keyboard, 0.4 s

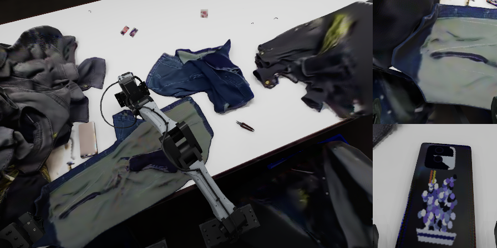R -264 785 545, -41 58 70, 86 0 51, 97. L -421 576 -38, -26 91 32, 76 -1 65, 98. Camera 826, 0 90 43, 100 0 0

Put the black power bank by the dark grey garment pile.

R> a20 r25 s40 e1 j1
